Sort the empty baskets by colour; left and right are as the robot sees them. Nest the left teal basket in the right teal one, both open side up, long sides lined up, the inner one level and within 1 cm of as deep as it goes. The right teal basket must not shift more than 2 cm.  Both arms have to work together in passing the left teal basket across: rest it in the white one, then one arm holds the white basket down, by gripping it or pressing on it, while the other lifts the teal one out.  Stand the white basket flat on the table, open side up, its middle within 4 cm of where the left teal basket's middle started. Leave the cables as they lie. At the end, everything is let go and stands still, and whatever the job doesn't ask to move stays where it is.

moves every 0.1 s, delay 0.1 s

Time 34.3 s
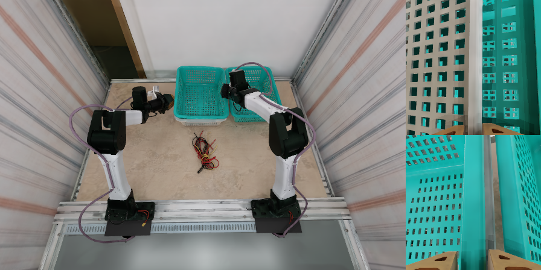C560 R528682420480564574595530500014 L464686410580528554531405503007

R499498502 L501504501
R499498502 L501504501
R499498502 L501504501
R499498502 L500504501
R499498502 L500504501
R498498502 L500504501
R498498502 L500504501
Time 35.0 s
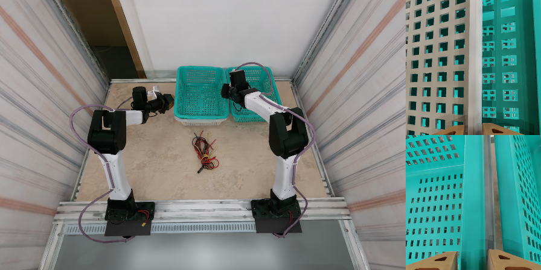C560 R528682420480564574595530500014 L464686410580527554531405502007

R498486503501499498490 L500502500
R497474504500499497490 L499501500
R497463504499499495490
R496456505499500495490
R496453504 L498502500
R498455504 L498502500
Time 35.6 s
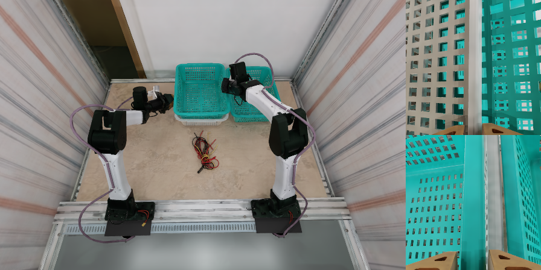C560 R527672420480567572597526502014 L464686411580527554531405502007

R501462504 L498502500
R502478504500503499490 L498502500
R502485505500503499490 L498502500
R502488506499504499490 L499502500
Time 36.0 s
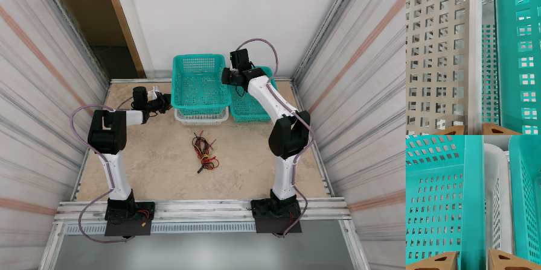C560 R527659419480567572597525504014 L464686411580527554531405502007

R502484507501504500490 L499502500
R500483510502504501490 L498502500
R500488510502504501490 L498502500
R500491510501504500490 L499502500
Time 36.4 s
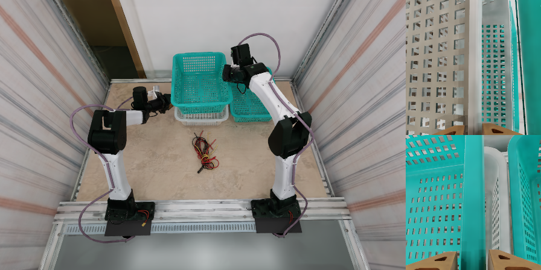C560 R527654418480568571597525504014 L464686411580527554531405502007

R500494511501504500490 L499502500
R500496512501504500490 L499502500
R500496511501504500490 L499502500
R500497511502504501490 L498502500
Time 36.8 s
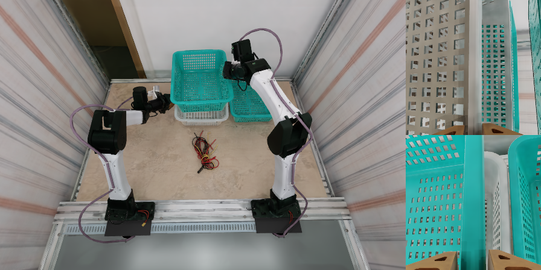C560 R527650418480568571597524504014 L464686411580527554531405502007

R500499512502504501490 L499502500
R500500512502504501490 L499502500
R500500513503504501490 L498502500
R499500513503504501490 L499502500
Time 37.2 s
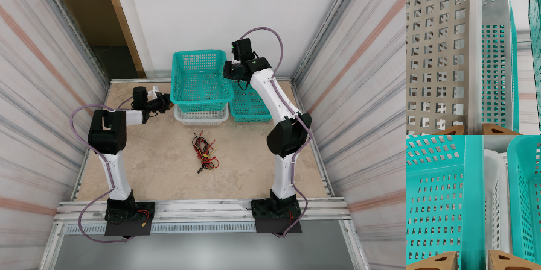C560 R527650417481569570597524503014 L464686411580527554531405502007

R499500514503504501490 L499502500
R499500514503504501490 L498502500
R499500514503504501490 L499502500
R499500514503504501490 L499502500
R499500514503504501490 L499502500
